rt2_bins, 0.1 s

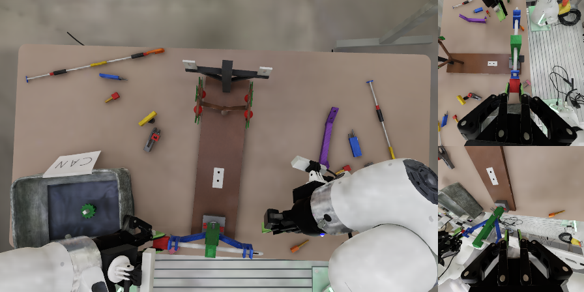R 286 -110 186, -37 47 -80, -23 -88 -41, 27. L 265 141 219, -7 -50 -87, -99 12 1, 26. Camera 455 -8 852, 2 2 -100, -1 -100 -2

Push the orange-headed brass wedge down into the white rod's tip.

0 127 122 125 120 122 119 177 128 128 128 128 128 128 253
